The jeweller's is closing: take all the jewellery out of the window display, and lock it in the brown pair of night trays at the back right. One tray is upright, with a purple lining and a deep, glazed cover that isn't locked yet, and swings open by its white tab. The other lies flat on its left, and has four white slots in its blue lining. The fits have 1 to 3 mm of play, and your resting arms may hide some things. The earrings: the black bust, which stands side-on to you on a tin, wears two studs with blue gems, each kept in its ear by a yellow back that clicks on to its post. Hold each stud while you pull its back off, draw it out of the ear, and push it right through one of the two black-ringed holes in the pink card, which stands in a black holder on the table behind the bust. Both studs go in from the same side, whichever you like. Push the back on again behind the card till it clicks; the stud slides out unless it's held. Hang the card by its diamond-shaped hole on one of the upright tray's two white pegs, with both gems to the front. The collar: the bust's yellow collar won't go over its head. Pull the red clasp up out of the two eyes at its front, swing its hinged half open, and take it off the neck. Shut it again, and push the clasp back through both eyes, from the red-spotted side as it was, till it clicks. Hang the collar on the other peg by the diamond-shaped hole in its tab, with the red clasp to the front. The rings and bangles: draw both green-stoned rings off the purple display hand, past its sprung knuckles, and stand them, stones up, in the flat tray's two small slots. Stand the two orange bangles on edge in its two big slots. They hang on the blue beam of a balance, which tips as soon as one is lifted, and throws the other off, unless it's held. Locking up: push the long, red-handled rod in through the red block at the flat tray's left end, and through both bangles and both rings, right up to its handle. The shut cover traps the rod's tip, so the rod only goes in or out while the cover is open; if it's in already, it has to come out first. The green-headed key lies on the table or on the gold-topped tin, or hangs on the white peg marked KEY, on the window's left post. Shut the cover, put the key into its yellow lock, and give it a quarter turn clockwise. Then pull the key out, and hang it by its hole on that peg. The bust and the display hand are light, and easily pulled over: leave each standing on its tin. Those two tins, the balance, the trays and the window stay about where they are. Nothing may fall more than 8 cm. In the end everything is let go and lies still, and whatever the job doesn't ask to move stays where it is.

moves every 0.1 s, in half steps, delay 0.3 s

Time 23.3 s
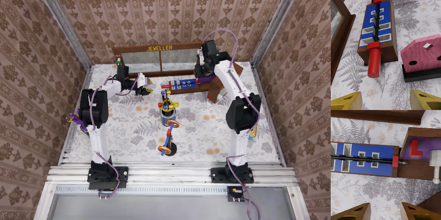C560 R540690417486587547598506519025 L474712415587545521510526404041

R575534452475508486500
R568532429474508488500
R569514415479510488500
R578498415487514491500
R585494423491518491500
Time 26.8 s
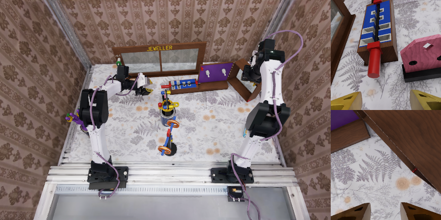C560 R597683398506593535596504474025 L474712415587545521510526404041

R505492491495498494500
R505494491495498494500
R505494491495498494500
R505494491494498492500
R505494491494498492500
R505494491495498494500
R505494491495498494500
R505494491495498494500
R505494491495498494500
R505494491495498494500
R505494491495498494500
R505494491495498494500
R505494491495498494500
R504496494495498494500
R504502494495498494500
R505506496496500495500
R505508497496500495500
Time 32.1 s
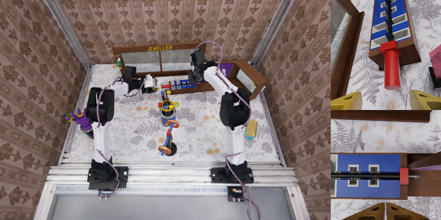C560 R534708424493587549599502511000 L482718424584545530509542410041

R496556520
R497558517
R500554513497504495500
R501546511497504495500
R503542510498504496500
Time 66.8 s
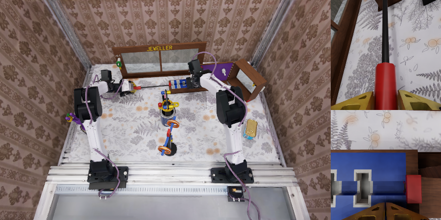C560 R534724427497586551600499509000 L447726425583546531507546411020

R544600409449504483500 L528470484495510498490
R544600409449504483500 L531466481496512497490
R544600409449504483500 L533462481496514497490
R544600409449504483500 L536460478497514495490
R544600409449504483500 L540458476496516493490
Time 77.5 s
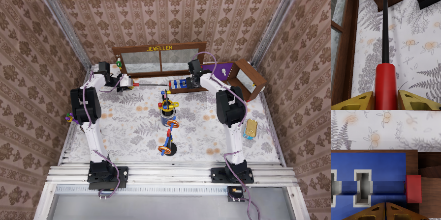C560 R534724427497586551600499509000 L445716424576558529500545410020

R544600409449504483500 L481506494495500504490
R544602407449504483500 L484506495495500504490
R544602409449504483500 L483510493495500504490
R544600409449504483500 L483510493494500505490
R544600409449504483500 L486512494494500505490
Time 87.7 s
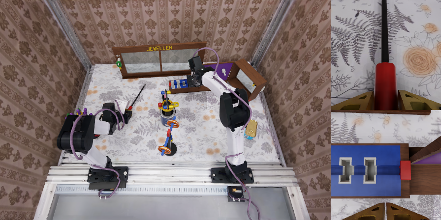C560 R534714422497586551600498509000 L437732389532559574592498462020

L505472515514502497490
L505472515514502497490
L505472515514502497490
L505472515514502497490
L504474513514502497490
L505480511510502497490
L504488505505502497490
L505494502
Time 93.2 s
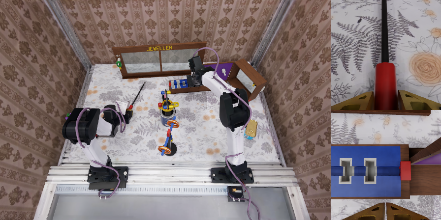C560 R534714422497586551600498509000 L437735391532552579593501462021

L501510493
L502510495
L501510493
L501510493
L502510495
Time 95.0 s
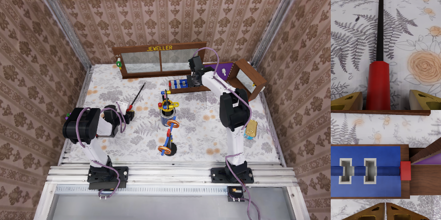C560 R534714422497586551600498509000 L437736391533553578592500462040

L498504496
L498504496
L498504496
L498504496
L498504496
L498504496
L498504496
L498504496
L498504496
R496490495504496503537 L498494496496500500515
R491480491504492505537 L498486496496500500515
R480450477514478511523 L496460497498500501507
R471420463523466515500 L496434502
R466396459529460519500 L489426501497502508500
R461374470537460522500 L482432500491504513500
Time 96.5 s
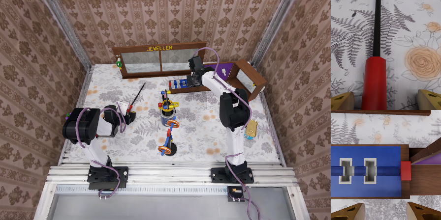C560 R534714422497586551600498509036 L438736390533555577592499461054

R457374476540458523500 L475452490478510524500
R458386469537456522500 L468472476469514533500
R457394463536454523500 L461484461462518541500
R456390461537452522500 L458488451458520545500
R456384461538452524500 L458490451459520544500
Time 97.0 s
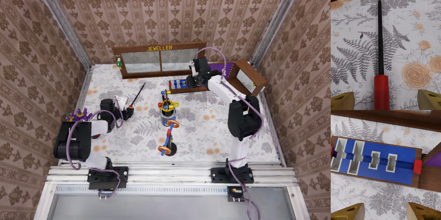C560 R530701415480578559596504528036 L437723390532558575591503458054

R456380459540452523500 L457490452463516543500
R456380457540452523500 L456488450463516543500
R458384451538452524500 L454484451466516544500
R461388452537452522500 L453476454467518545500
R463394451537454520500 L452478452465518546500
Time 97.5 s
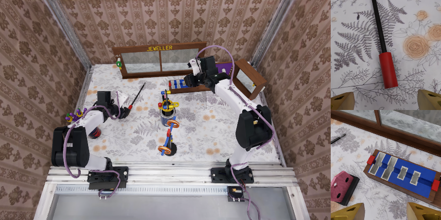C560 R524685408457565562585507551036 L433720385526578556583512445054

R460388446537452522500 L450482449461518548500
R457380441541448524500 L449486445459518549500
R465390446537456522500 L449488442458520550500
R473402453534464519500 L451486442456520551500
R481424465527474514500 L449482442458520550500
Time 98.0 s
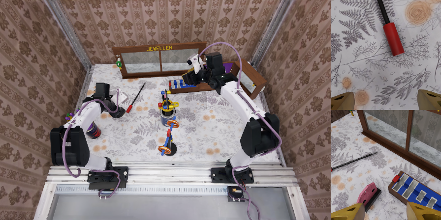C560 R518671402436550558570507571036 L426715381512591541573520434054

R487438473522482509500 L449480442458520550500
R494446478521486507500 L446476440458520550500
R496446482520490508500 L446474440456522551500
R497446481520490508500 L447470441456522551500
R498448483520492508500 L447468441458520550500
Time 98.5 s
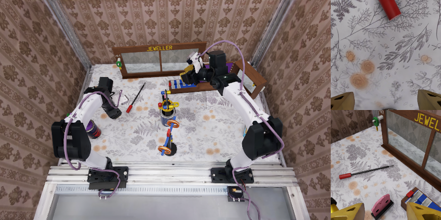C560 R514664398425541552559505581036 L421712375491598520558521421054

R498448483519492506500 L448468443459520547500
R498448483519492506500 L448466443460518546500
R498450483519492506500 L445462442456522551500
R498450483517492507500 L441456440451524555500
R498450483517492507500 L440452441452524557500
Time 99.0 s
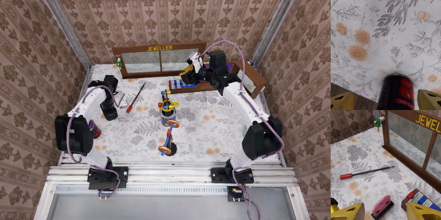C560 R513663398424541551558505581036 L416710370473596505545518413054

R498450483517492507500 L438450441452524557500
R498450483517492507500 L445450447459522549500
R498450483517492507500 L452452457464518540500
R499454485516494505500 L461458466473514531500
R499466489513496505500 L468464471477510525500
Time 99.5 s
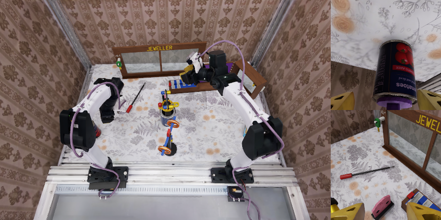C560 R513663398424540551558505582036 L410707364450586492531509405054

R500484496508498503500 L474468475480508519500
L478470477482508518500
R501506502 L478472477481508516500
R500508500 L480472477481508516500
R500510500 L480472478481506516500
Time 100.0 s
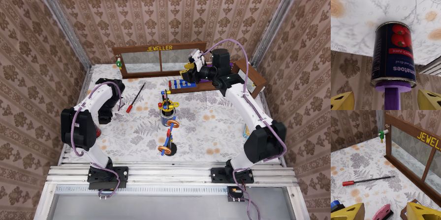C560 R513656396421534552555500583036 L407705362443581489527506404054

R500510500 L480472477483506515500
R500510500 L480472478483506515500
R500510500 L480470478483506515500
R500512500 L480470478483506515500
R500510500 L480470478483506515500
R500512500 L480472478485506514500
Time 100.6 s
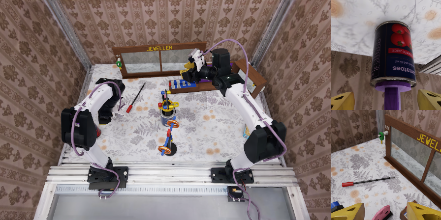C560 R513655396421533552555500583036 L407705361443581488527505404054

R500512500 L479472479485506514500
R500512500 L481474480485506514500
R502512499 L483476479486506512500
R502512499 L483476479486506512500
R500512500 L486478480486506512500
R502512499 L486478480486504512500
R500512500 L486478480486504512500
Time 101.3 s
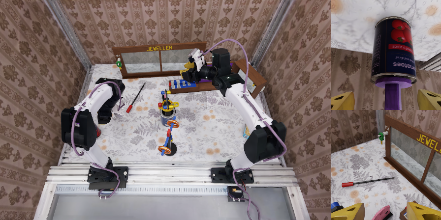C560 R513655396421533552555499583036 L406704361441580488526505404054

R500512500 L485478478486504512500
R500512500 L486478480487504511500
R500512500 L486480480487504511500
R502512499 L486480480487504511500
R502512499 L486480480487504511500
R500510500 L486480480487504511500
R500506500 L486480480487504511500
R500504500 L487482482487504509500
R500504500 L490484485489502505500
R500504500 L493490490493502504500
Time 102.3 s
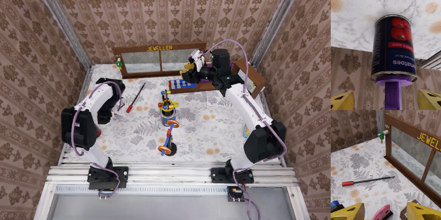C560 R513656396421533552555500583036 L406703361440579487525504403054

R500504500 L496494491495500503500
R500504500 L496496491
R500504500 L496496493
R500504500 L496496493
R500504500 L496496493
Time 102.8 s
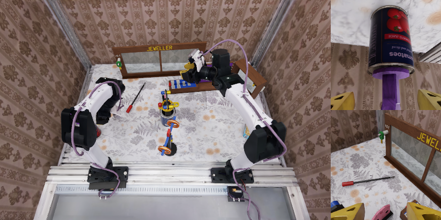C560 R513656396421533552555500583036 L405702360437577486524502403054

R500504500 L496496493
L496496493
L496496493
L497496495
L498498496
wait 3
L493500499499498503500
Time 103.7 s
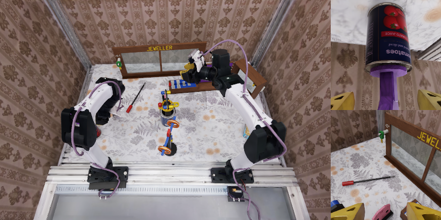C560 R513657396421534552555500583036 L405701359437576485524500403054

L486500498498496505500
L472500498496492511500
L463502498495490513500
L457502494495490516500
L456500493497492517500
L469500491497494513500
L470502488497494513500
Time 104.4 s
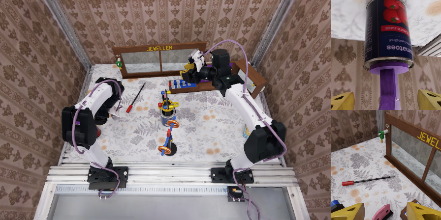C560 R513657396421534552555500583036 L402702359434573482525499403054

L471506485496494511500
L471508483495494512500
L471510483495494512500
L475510486496496511500
L475510486496496511500
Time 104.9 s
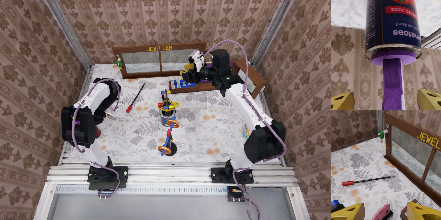C560 R513657396421534552555500583036 L396700359430568480527500404054

L476510487498496510500
L479510490497496508500
L485510492501496506500
L488510495
L491512495
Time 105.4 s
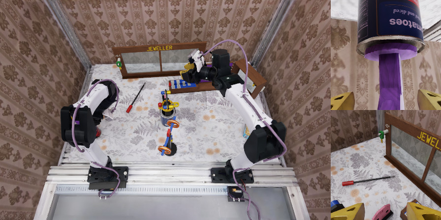C560 R513657396421534552555500583036 L393700357426564478528499404054

L491512495
L493512495
L493512495
L493512495
L493512495
L493512495
L495510498
L497506504
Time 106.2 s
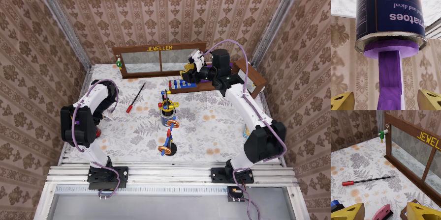C560 R513657396421534552555500583036 L392700356425562477528499404054

L500504504
L499504503
hold
hold
hold
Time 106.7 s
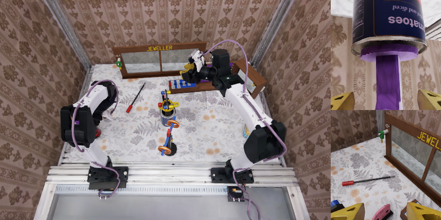C560 R513657396421534552555500583036 L391701356425562477530500405054

L500502500499500498460
L500500500499500498460
L500500500497500499466
L502500499497500499480
L502500499497500499481
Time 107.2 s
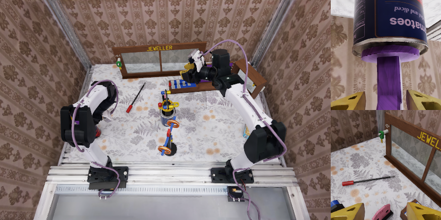C560 R513657396421534552555500583036 L391702356425562477530500405020

L502500499497500499481
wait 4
L500496500
L500492500
L502482499500502500490
L503474501
L507470501499516503490
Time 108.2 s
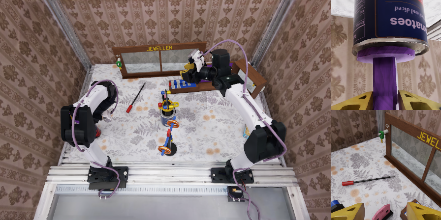C560 R513657396421534552555500583036 L391702356425562476530500405020

L514466502499528507490
L517464498498540510490
L519462497499546512490
L513464503503540512490
L507470510505534511490
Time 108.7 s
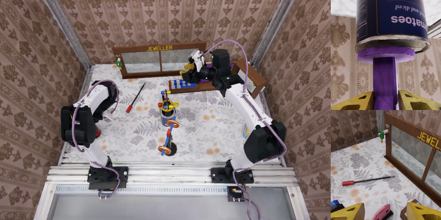C560 R513657396421534552555500583036 L392701356423561480525499403020

L503476512506522508490
L501480511505516506490
L500480509507512505490
L499482507509510505490
L501482506509508505490
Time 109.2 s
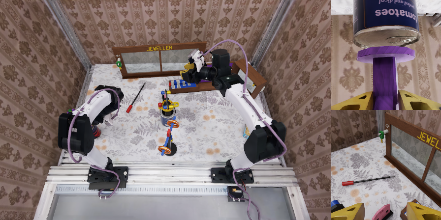C560 R513657396421534552555500583036 L395698356419558492507497400020

L500482504508508503490
L500482504508508503490
L500482504508508503490
L500482504508508503490
L500482504508508503490
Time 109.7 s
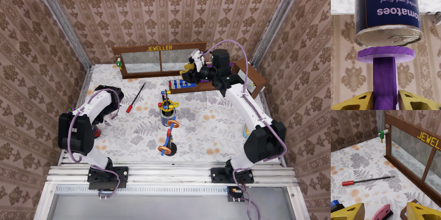C560 R513657396421534552555500583036 L394698356418557493506496400020

L500482504508506503490
L500482504509506505490
L500482504509506505490
L500482504509506505490
L500482504509506505490
L502482504508506503490
L501484502508506503490
L501488502507504501490
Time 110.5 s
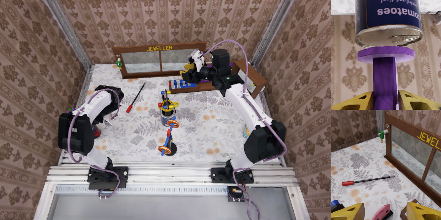C560 R513657396421534552555500583036 L394698356418557494505496400020

L499494503
L499496503
L501496502
L501494502
L501494502
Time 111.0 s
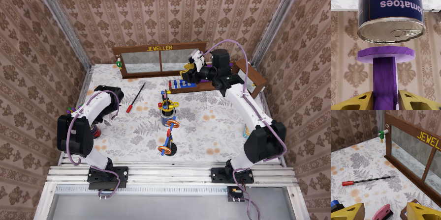C560 R513657396421534552555500583036 L394696357418557496504499400020

L501494502
L501494502
R492500497494498501500 L511490504502508504490
R484502495488496503500 L521488507502514504490
R468502494472494507500 L550480516500530509490
R454500492460490513500 L571472521497540513490
R438498488446486518500 L579468519496544515490
R434504479437484522500 L571464517496540515490
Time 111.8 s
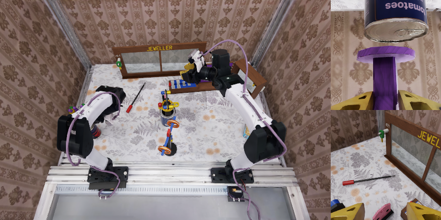C560 R513657396421534551555502583036 L397695358417556502498500400020

R437506475437484522500 L567460518497538517490
R442506473439486521500 L571456523498540519490
R444504472441486520500 L577456525496544520490
R442498473441486520500 L578458526494544521490
R439498472439484521500 L578462526492544524490
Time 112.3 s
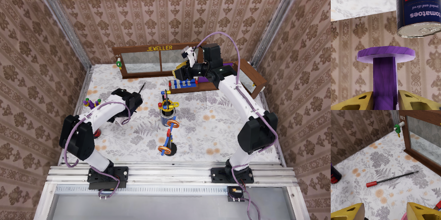C560 R503657396416539538550528582036 L414691363418550528468500405020

R438500473437484522500 L579464528491546527490
R439500472436482520500 L579468528491546527490
R439500472436482520500 L577468529492544524490
R439496472436482520500 L587466537497546521490
R440496469436482520500 L598464541499550521490
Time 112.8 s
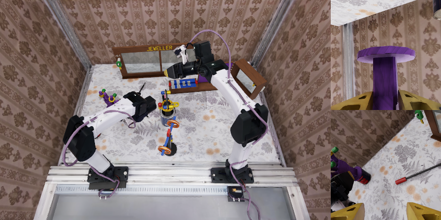C560 R494658394410539521541557571036 L431684367427543553440496420020

R440496469436482520500 L586470538501542515490
R441494471435482521500 L568474534502532513490
R440492474437482522500 L542476526504518505490
R440486478442484522500 L527478518505510502490
R444482481447484524500 L518478514507506496490
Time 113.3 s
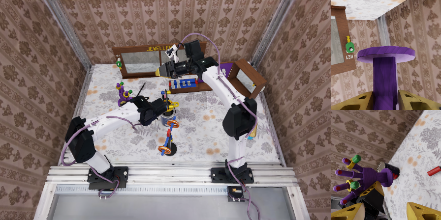C560 R483659391406534502530581550036 L446680371440537571421484441020

R445480483451484522500 L514480511507504496490
R443486484447482524500 L512480512508502494490
R438498483440480523500 L512480510508502494490
R437508484436480520500 L512480510510500493490
R437504484438480519500 L509480509510500493490
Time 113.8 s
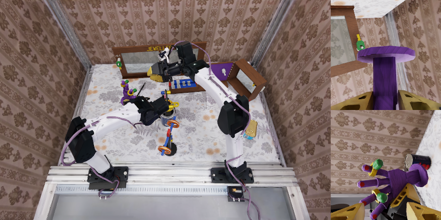C560 R474657388403521489518596523036 L449680372443536574418479447020

R451496486452482517500 L509480509510500493490
R464490486463484516500 L509482509510500493490
R481490489478488511500 L509482509510500493490
R489498492487490506500 L509482509510500493490
R492506493492492502500 L509482509510500493490
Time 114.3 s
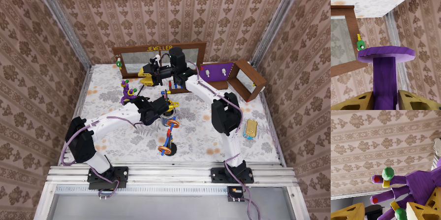C560 R463658387402504478506599490036 L449680372443536574418479447020

R490516494493492499500 L509482509508500494490
R491520495492494497500 L508484507508500494490
R491522495492494497500 L507488505506500495490
R491522495494494496500 L504492505
R491522495495494498500 L504494503
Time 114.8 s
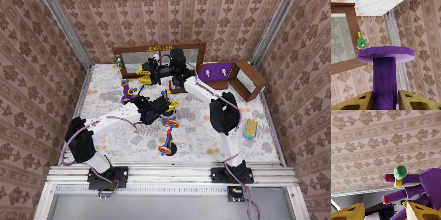C560 R462655386403498476502599485036 L449679373444535575418481447020

R491524495495494498500 L504494503
R491524495495494498500 L504494503
R491524495494494496500 L504494503
R491524495494494496500 L504494503
R491524495494494496500 L504494503
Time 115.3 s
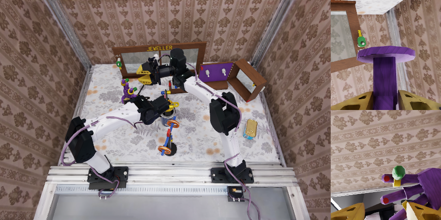C560 R462655386403498476502599485036 L450678373444535575418482446020

R491524495494494496500 L504494503
R491524495494494496500 L503496501
R491524495494494496500
R492522497494494496500
R493518499495496498500
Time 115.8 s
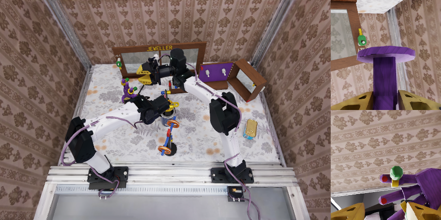C560 R462655386403498476502599485036 L450678374444535575417483446020

R497508499
hold
hold
hold
hold
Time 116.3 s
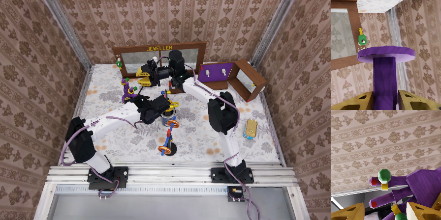C560 R461658386403499474503598482036 L450677374444535575417484446020

R495498503
R489500505503498501500
R487500506
R487494509
R487484509505498502500
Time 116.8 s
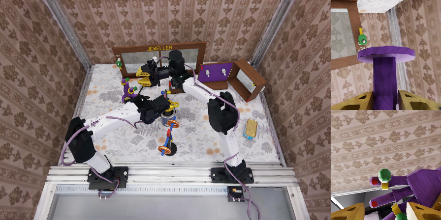C560 R461658386403499474503598482036 L450677374444535575417484446020

R488478508506498504500
R492482506
R495490504
R497490504
R499486503
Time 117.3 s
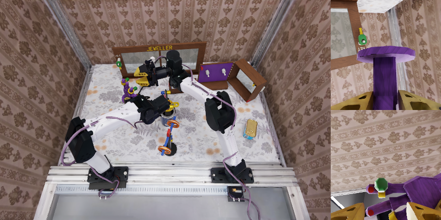C560 R459659387404498473503598483036 L450677374444535575417484446020

R499484503
R499484503
R499484503
R499484503
R499484503
R499488503
R499496503
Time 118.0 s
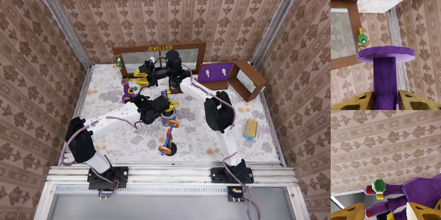C560 R458659387404498472503598483036 L450677374444535575417484446020

R499504503
R499506503
R499504503
R499504503
hold
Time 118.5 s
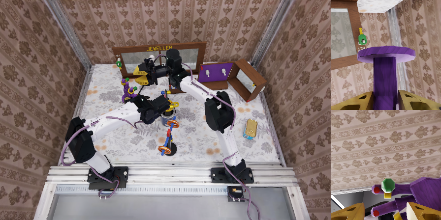C560 R458657387404498472502599484036 L450677374444535575417484446020

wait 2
R497502499
R495502498501502497500
R487500495
R481500494502506499500
R484498495502506499500
R484500499502508499500
R484500503502510499500
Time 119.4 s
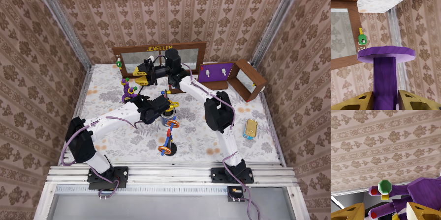C560 R457658386404499471504598483036 L450677374444535575417484446020

R485496505502512499500
R485494505503512501500
R487492504504512500500
R492490506505510502500
R495490509505510502500
